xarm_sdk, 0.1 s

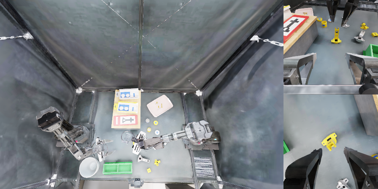R -59 19 107, 13 32 -94, 93 -36 1, 39. L -88 187 122, 29 -81 -51, -95 -32 -2, 63. Camera -164 1 1135, 44 -2 -90, 1 -100 3
right.set_servo_cartesian([-59.1, 18.9, 107.4, 179.5, -19.9, 68.8])
right.set_gripper_position(526)
left.set_servo_cartesian([-88.2, 187.4, 121.9, -177.7, -59.3, -73.1])
left.set_gripper_position(850)

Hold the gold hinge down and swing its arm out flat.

right.set_servo_cartesian([-57.2, 14.3, 109.6, 182.3, -21.1, 77.3])
right.set_gripper_position(539)
left.set_servo_cartesian([-85.2, 164.0, 116.7, -177.1, -59.9, -71.1])
